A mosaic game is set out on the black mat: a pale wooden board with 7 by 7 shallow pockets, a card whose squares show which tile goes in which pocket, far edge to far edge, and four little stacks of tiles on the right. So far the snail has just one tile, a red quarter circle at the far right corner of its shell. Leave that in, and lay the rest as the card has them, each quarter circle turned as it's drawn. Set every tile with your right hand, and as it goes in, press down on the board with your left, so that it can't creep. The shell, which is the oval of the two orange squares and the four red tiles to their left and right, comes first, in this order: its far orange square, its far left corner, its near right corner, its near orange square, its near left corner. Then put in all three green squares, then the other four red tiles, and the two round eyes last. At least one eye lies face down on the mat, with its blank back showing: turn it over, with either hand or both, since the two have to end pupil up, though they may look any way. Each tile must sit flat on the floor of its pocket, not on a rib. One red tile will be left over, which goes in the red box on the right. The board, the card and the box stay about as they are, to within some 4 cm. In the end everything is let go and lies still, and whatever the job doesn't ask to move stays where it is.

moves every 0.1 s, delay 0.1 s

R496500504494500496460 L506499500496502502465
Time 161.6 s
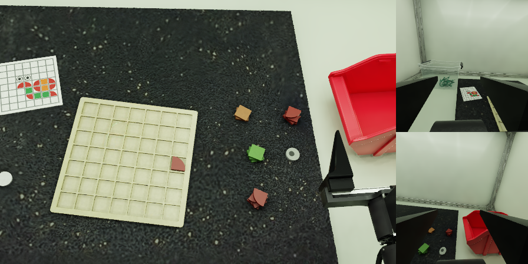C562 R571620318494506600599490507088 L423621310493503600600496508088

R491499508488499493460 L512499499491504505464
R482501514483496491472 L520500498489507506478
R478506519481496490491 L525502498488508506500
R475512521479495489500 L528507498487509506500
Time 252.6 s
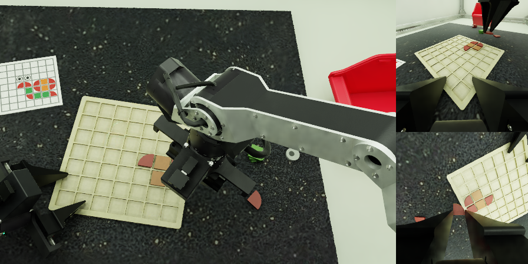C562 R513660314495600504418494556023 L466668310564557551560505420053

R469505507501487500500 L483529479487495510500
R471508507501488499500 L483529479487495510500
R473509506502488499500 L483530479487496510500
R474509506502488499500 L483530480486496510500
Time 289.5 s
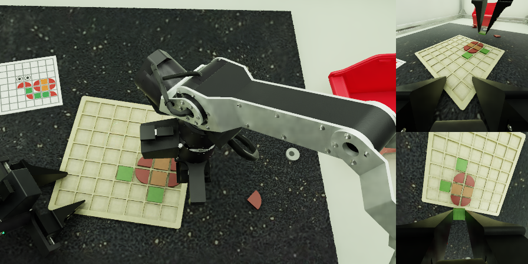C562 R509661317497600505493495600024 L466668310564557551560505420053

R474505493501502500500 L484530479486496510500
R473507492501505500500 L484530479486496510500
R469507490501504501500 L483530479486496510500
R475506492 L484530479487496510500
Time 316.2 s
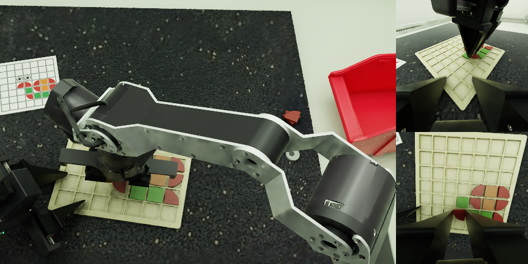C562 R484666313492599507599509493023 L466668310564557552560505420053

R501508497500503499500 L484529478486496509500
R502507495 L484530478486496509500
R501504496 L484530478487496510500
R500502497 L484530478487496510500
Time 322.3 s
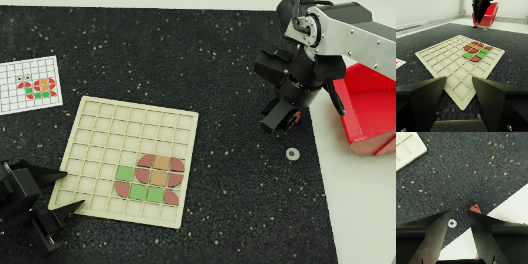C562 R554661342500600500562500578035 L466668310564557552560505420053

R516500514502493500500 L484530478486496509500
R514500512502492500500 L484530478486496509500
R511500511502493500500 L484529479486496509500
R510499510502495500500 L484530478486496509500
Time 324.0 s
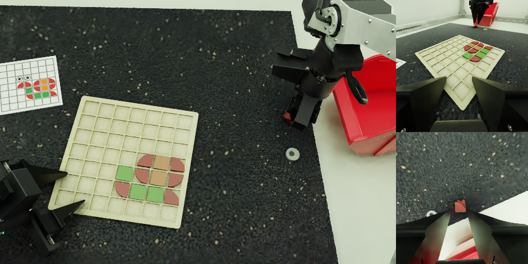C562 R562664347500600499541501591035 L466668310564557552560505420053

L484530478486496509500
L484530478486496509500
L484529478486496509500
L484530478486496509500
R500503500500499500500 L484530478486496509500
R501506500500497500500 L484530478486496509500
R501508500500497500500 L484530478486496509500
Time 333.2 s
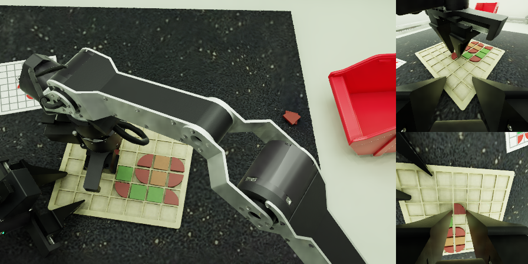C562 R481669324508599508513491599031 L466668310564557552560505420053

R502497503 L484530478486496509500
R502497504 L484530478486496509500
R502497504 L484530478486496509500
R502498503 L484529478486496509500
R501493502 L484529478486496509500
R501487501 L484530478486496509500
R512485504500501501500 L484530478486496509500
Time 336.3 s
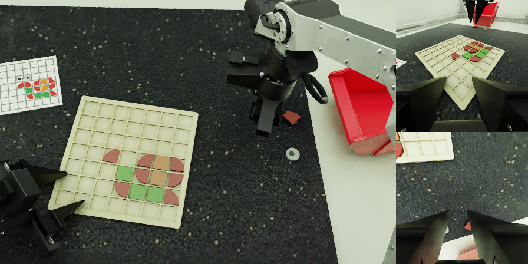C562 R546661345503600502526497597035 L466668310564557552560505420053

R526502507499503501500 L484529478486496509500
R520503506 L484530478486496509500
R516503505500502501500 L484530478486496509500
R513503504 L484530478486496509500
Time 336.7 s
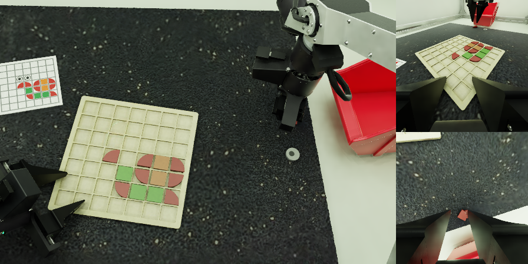C562 R555662347503600501528498596035 L466668310564557552560505420053

R511502504500502501500 L484530478486496509500
R509502503 L484530478486496509500
R507502503 L484530478486496509500
R504504503499501501500 L484530478486496509500
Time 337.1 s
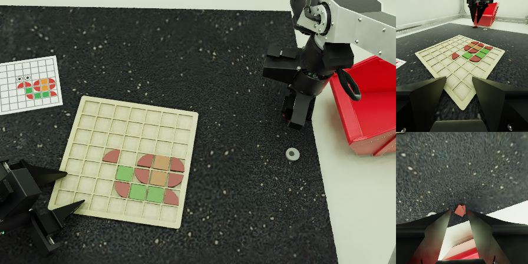C562 R559663348502600501530499595035 L466668310564557552560505420053

R501507502499502501500 L484530478486496509500
R501507502 L484529478486496509500
R501505501 L484530478486496509500
R501502501 L484530478486496509500
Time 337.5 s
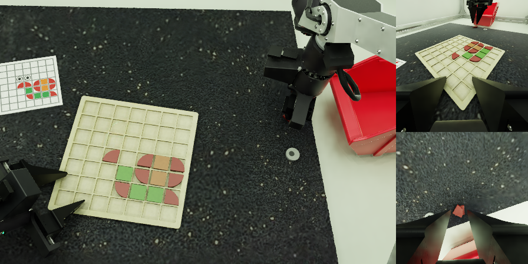C562 R559665349501600500531499595035 L466668310564557552560505420053

L484530478486496509500
L484529478486496509500
L484530478486496509500
L484530478486496509500
L484530478486496509500
L484530478486496509500
L484530478486496510500
L484530478486496510500
R500501499500493500500 L484530478486496509500
R500502499500485500500 L484530478486496509500
R500502499500481500500 L484530478486496509500
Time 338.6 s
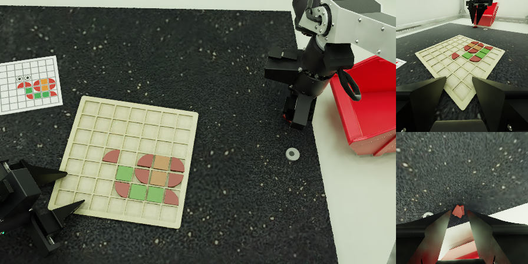C562 R559665349501600500525500597035 L466668310564557552560505420053

R500501499500481500500 L484530478486496509500
R500502498500482500500 L484529478487496509500
R500502498500482500500 L484530478486496509500
R499501498500481500500 L484530478486496509500
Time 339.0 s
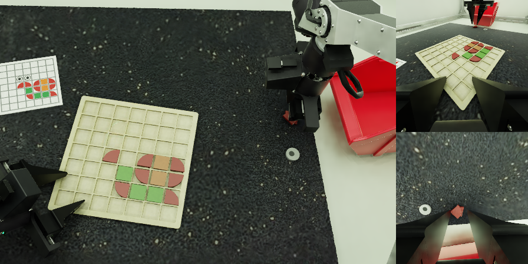C562 R559666349501600501498499600035 L466668310564557552560505420053

R499501498500481500500 L484530478486496509500
R499501498500481500500 L484530478486496509500
R499501498500481500500 L484530478486496509500
R499501498500481500500 L484530478486496509500
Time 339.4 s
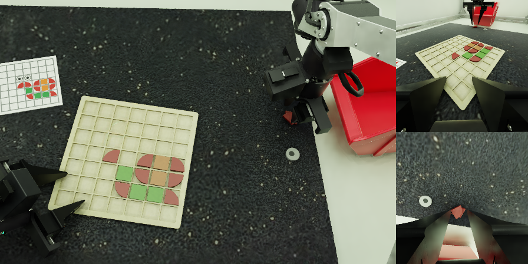C562 R559667348501600500471500596035 L466668310564557552560505420053

R499501498500482500500 L484530478486496509500
R499501498500482500500 L484530478486496509500
R499501498500481500500 L484530478486496509500
R499503499500489500500 L484530478486496509500
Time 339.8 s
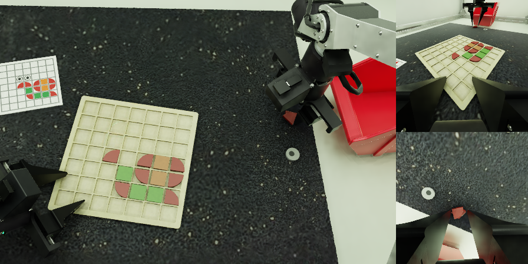C562 R559667348501600500447500585035 L466668310564557552560505420053

R499506499500497500500 L484530478486496509500
R499505499 L484529478486496509500
R499503499 L484530478486496509500
R499502499 L484530478486496509500
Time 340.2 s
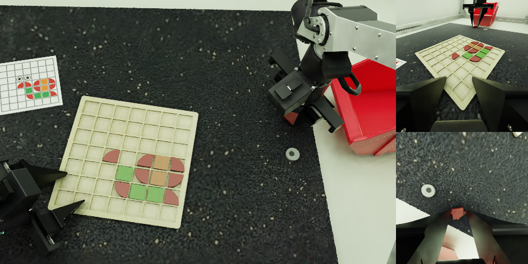C562 R559668348501600501442500582035 L466668310564557552560505420053

L484530478486496509500
L484529478486496509500
L484530478486496509500
L484530478486496509500
L484530478486496509500
L484529478486496509500
R500500500500499500481 L484530478486496509500
R500500500500499500481 L484530478486496509500
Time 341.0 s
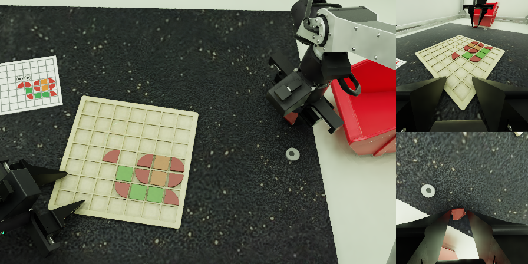C562 R559669348501600501442500582032 L466668310564557552560505420053

R500500500500500500489 L484530478486496509500
R500500500500500500494 L484530478486496509500
R500500500500500500494 L484530478486496509500
R500500500500500500494 L484530478486496509500
R500494500500500500504 L484530478486496509500
R500488500 L484530478486496509500
R489484498501504501500 L484530478486496509500
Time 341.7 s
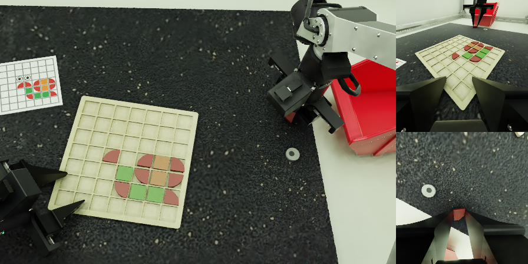C562 R559668347501600500442501581023 L466668310564557552560505420053

R478483497503509501500 L484529478486496509500
R467485495503509501500 L484529478486496509500
R462487492502507501500 L484530478486496509500
R461489491501506501500 L484530478486496509500
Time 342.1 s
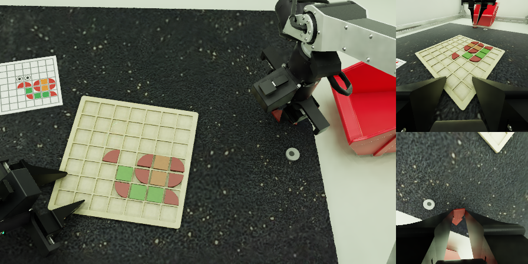C562 R551664345500600502452498588023 L466668310564557552560505420053

R475492495 L484530478486496509500
R476494495501503501500 L484530478486496509500
R471494494502507501500 L484529478487496509500
R462493492502506501500 L484530478486496509500
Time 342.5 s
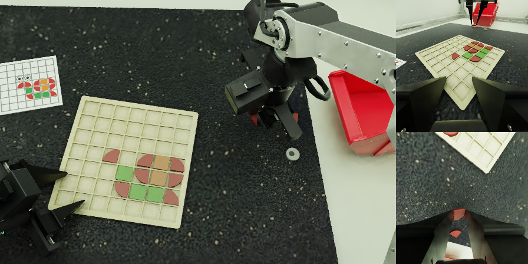C562 R541663342499600501460498592023 L466668310564557552560505420053

R473494495502503500500 L484530478486496509500
R474495496502503500500 L484530478486496509500
R470497494501507501500 L484530478486496509500
R462497492502507501500 L484529478486496509500
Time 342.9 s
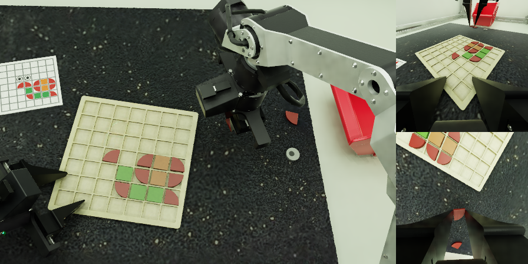C562 R529661339498600503468496595023 L466668310564557552560505420053

R475498494501503500500 L484530478486496509500
R475500494501503500500 L484530478486496509500
R471500494501507500500 L484529478486496509500
R462501492501506500500 L484530478486496509500
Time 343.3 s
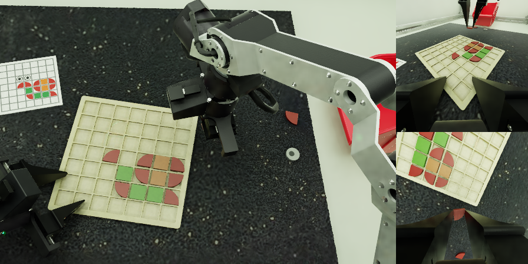C562 R518660335496600505477495597023 L466668310564557552560505420053

R475500495 L484530478486496509500
R476502495501503500500 L484530478486496509500
R471503494501508500500 L484530478486496509500
R462504491501507500500 L484530478486496509500
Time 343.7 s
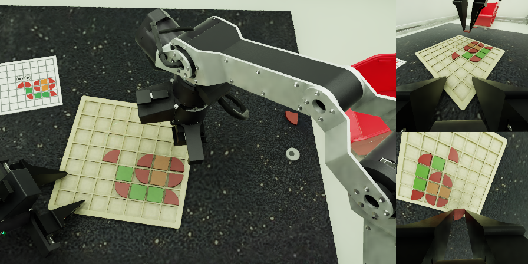C562 R507661332496600505485494599023 L466668310564557552560505420053

R474503494 L484529478486496509500
R476505494501504500500 L484530478486496509500
R474506495501507500500 L484530478486496509500
R471506493501505501500 L484530478486496509500
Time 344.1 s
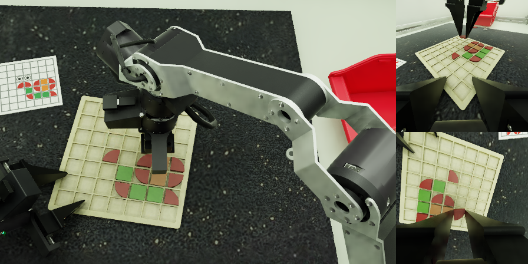C562 R496662329496600506494493600023 L466668310564557552560505420053

R477505495501504500500 L484529478486496509500
R483506497501505500500 L484530478486496509500
R485506498501506500500 L484530478486496509500
R487506498501505500500 L484530478486496509500
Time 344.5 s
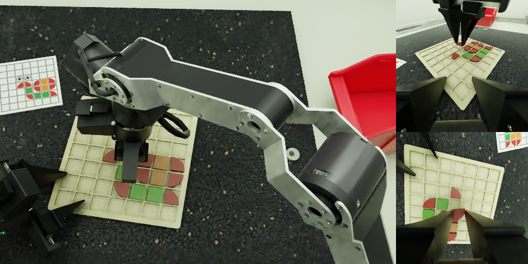C562 R488664326495600507502493600023 L466668310564557552560505420053

R489505499501504500500 L484529478486496509500
R492503500501503500500 L484530478486496509500
R496504501501504501500 L484530478486496509500
R498506502502505501500 L484530478486496509500
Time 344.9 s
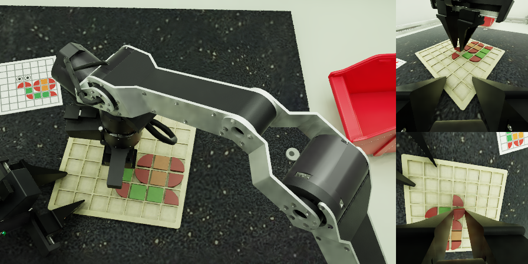C562 R484666325495600508507493599023 L466668310564557552560505420053

R500506501501505500500 L484530478486496509500
R502506499 L484529478487496509500
R503505498 L484530478486496510500
R502503499 L484530478486496509500
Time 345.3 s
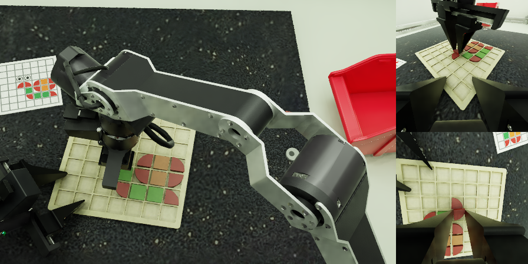C562 R484668326494599509512492599023 L466668310564557552560505420053

R502502499 L484530478486496509500
R502502499 L484530478486496509500
R502502499 L484530478486496509500
R502502499 L484530478486496509500
R502502499 L484530478486496509500
R502502499 L484530478486496509500
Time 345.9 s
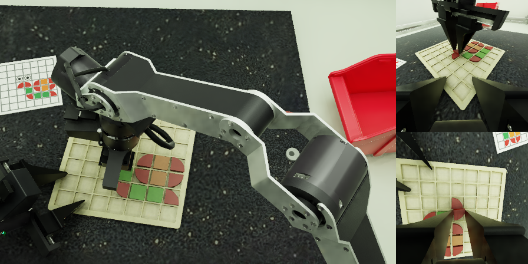C562 R484668326494599509513492599023 L466668310564557552560505420053

R502502499 L484530478486496509500
R502502500 L484530478486496509500
R501502500 L484529478486496509500
R503501498 L484530478486496509500
R505500497 L484530478486496509500
R504501497 L484530478486496509500
R502500497 L484530478486496509500
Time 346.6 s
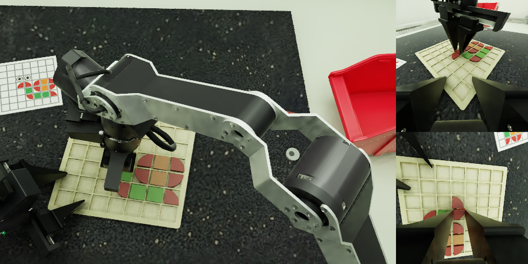C562 R485668325494599510513491599023 L466668310564557552560505420053

R500498499 L484529478487496509500
R501498498 L484530478486496509500
R501499498 L484529478486496509500
R501499498 L484530478486496510500
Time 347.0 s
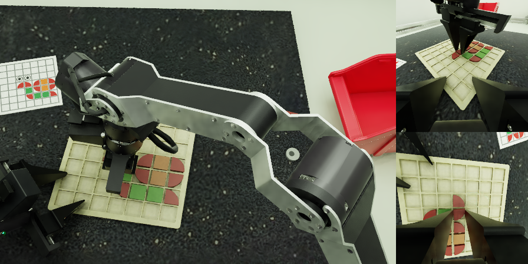C562 R485669325494599510513491599023 L466668310564557552560505420053

R501499498 L484530478486496510500
R501499498 L484530478486496509500
R501499498 L484530478486496509500
R501499498 L484530478486496509500
R501499499 L484530478486496509500
L484530478486496509500
L484529478486496509500
L484530478486496509500
L484530478486496509500
L484530478486496509500
R501500500500500500509 L484530478486496509500
R500500500 L484529478487496509500
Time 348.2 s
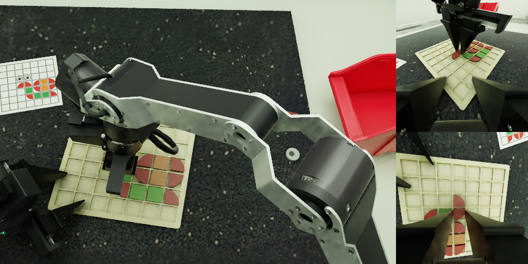C562 R485669324494599510513491599023 L466668310564557552560505420053

R500500500500500500514 L484530478486496509500
R500500500500500500507 L484530478486496509500
R497500501 L484530478486496509500
R496501499 L484530478486496509500
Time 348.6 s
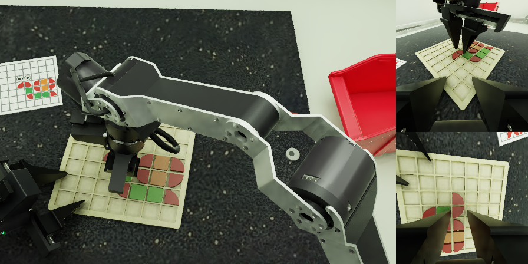C562 R486669325495599510513490599031 L466668310564557552560505420053

R496500500 L484530478486496509500
R496500500 L484530478486496509500
R496500500 L484530478486496509500
R497494500 L484530478486496509500
R498488499 L484530478486496509500
R508485500500498501500 L484530478486496509500
R519484500499497500500 L484529479487496509500
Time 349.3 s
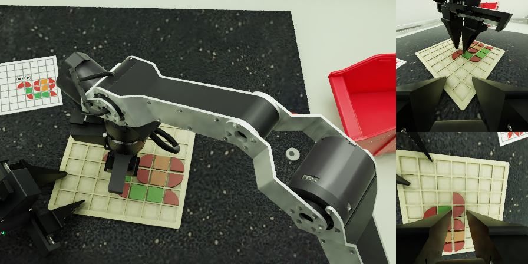C562 R486668324495599509512492599030 L466668310564557552560505420053

R532484506 L484530478486496509500
R539485509501500500500 L484530478486496509500
R539486509 L484530478486496509500
R538487509501500500505 L484530478486496509500
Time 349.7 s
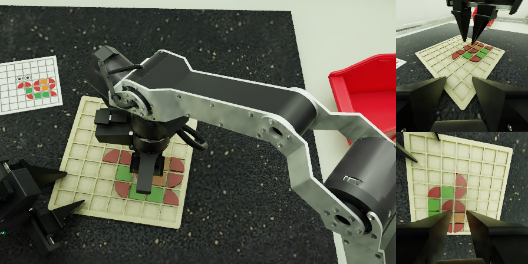C562 R497665323497600506507494600030 L466668310564557552560505420053

R539489508501499500505 L484529478486496509500
R538490508 L484530478486496509500
R539491508502501500500 L484530478486496509500
R540492508502500500500 L484530478486496509500
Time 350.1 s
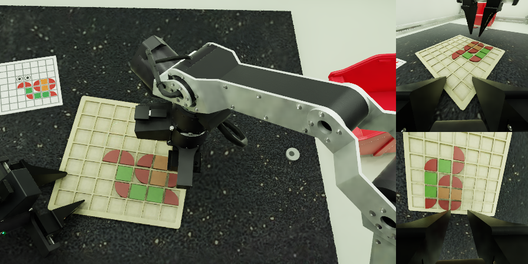C562 R511663324498600504504496600034 L466668310564557552560505420053

R539493508501500500500 L484530478486496509500
R540494508501500500500 L484529478486496509500
R541494508 L484530478486496509500
R540495507501501500500 L484530478486496509500
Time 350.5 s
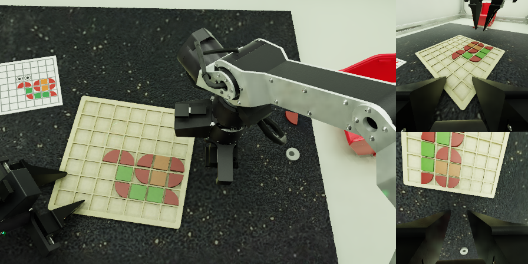C562 R525662326498600503500497600034 L466668310564557552560505420053

R540496507501500500500 L484530478486496509500
R541497507501500499500 L484530478486496509500
R540498506 L484529478487496509500
R539499506502501499500 L484530478486496509500
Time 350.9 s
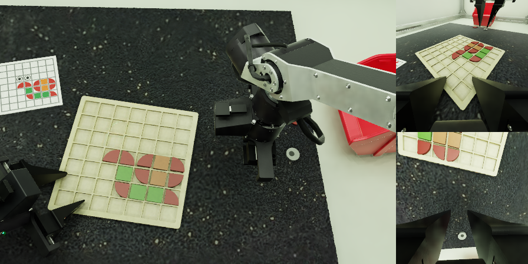C562 R539662327499600501498499600034 L466668310564557552560505420053

R537500506502500499500 L484530478486496509500
R532500506501501499500 L484530478486496509500
R526500505 L484530478486496509500
R521501505501500499500 L484530478486496509500
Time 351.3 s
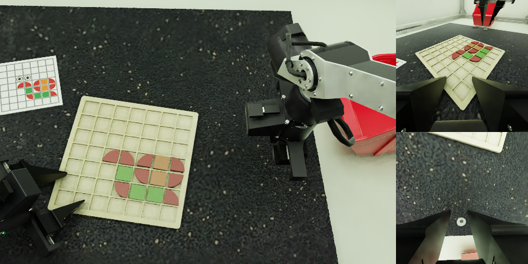C562 R550663328499600501496499600034 L466668310564557552560505420053

R518501505 L484529478486496509500
R516501505 L484530478486496509500
R514501504501500499500 L484530478486496509500
R513501504 L484530478486496509500
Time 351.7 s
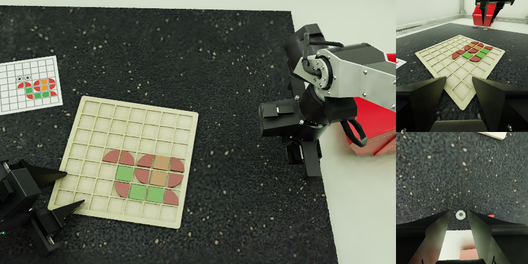C562 R555664328499600500494500600034 L466668310564557552560505420053

R510500504 L484529478486496509500
R507502504 L484529478486496509500
R505505503500500499500 L484530478486496509500
R505505503 L484530478486496509500
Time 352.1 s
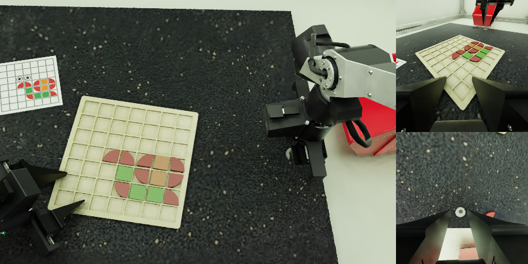C562 R557665329499600500493500600034 L466668310564557552560505420053

R504503503 L484530478486496509500
R504501504 L485530478486496509500
R504499504 L484530478486496509500
R504499504 L484529478486496509500
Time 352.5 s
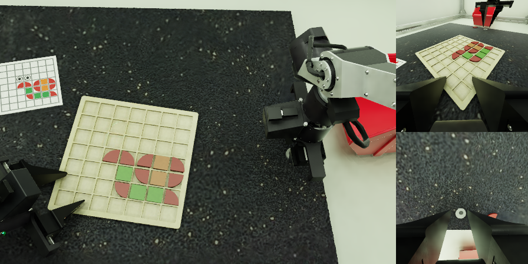C562 R557666329500600499493501600034 L466668310564557552560505420053

R504499504 L484530478486496509500
R504498504 L484530478486496509500
R504498503 L484530478486496509500
R502499502 L484530478486496509500
L484529478486496509500
L484530478486496509500
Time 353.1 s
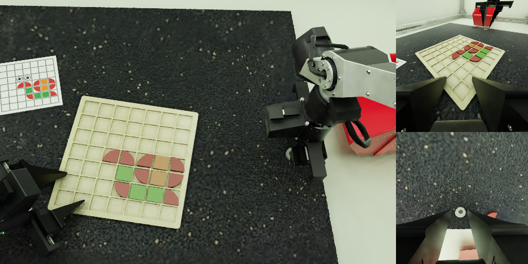C562 R558666329500600500493500600034 L466668310564557552560505420053

L484530478486496509500
R503502501 L484530478486496509500
R504505502 L484529479486496509500
R505506502 L484530478486496509500
R504506500 L484530478486496510500
R502507499 L484529478487496510500
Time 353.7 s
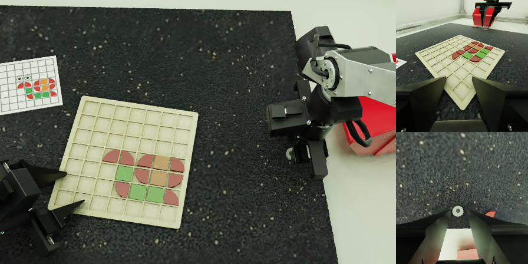C562 R559667330499600501493499600034 L466668310564557552560505420053

R501508498 L484530478487496509500
R500508498 L484530479486496509500
R500505498 L484530478486496509500
R500503498 L484530478486496509500
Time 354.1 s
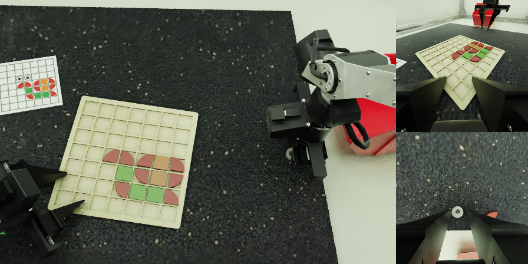C562 R559669330499600501493499600034 L466668310564557552560505420053

R500502498 L484530478486496510500
R500501498 L484530478486496510500
L484530478486496509500
L484530478486496509500
L485530478486496509500
L484530478486496509500
L484530479486496509500
L485530478486496509500
R500501500500499500482 L485530478486496509500
R500501500500499500482 L484530478486496509500
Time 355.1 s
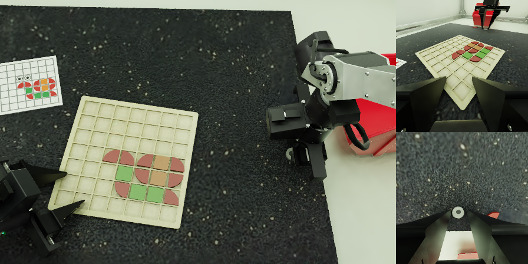C562 R559670330500600501493499600031 L466668310564557552560505420053

R500500500500500500490 L484530478486496509500
R500500500500500500494 L484530478486496509500
R500500500500500500493 L484530478486496509500
R500500500500500500493 L484530478486496509500
R500494500500500500504 L484530478486496509500
R500488500 L485530478486496509500
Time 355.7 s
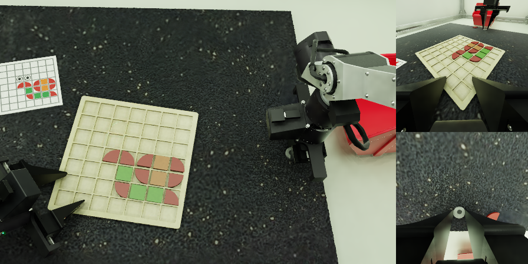C562 R559670330500600500493500600024 L466668310564557552560505420053

R490484502501501500490 L485529478486496509500
R479482506503502501490 L484530478486496509500
R468484507503501501504 L484530478486496509500
R462486506503501501500 L484530478486496509500
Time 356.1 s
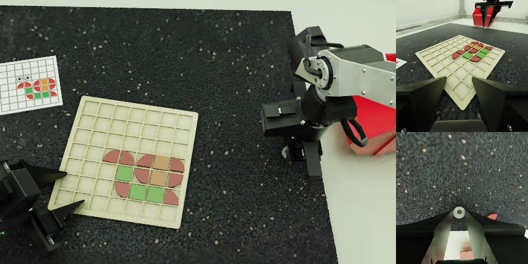C562 R555666329500600499496501600024 L466668310564557552560505420053

R462488506 L485529478486496509500
R462490505502500501500 L485530478486496509500
R461493505502501501500 L484530478486496509500
R461495504501501501500 L484530478486496509500
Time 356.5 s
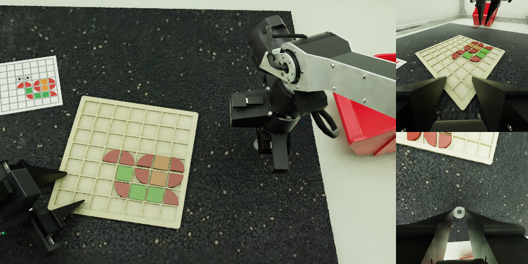C562 R541662330498600502499498600024 L466668310564557552560505420053

R461496504501501501500 L484530478486496509500
R461498504 L485530478486496509500
R461498504501500501500 L485530478486496509500
R461500504501501501500 L484530478486496509500
